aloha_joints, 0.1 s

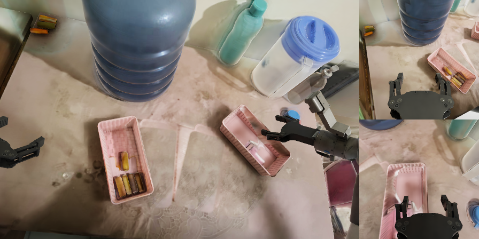R joints 4 25 1 -113 -19 53 69, 435 -179 99, 48 52 -71, 73 -68 0, 72. L joints 75 33 -82 -126 -53 32 -53, 255 438 245, 76 -30 -58, -37 -93 0, 72. Camera 118 219 706, 42 -15 -89, 8 -98 21
[1.306, 0.570, -1.428, -2.191, -0.919, 0.553, -0.925, 1.00, 0.068, 0.436, 0.019, -1.970, -0.338, 0.924, 1.205, 1.00]

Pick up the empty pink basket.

[1.306, 0.570, -1.428, -2.191, -0.919, 0.553, -0.925, 1.00, 0.064, 0.430, 0.020, -1.958, -0.339, 0.910, 1.200, 0.49]
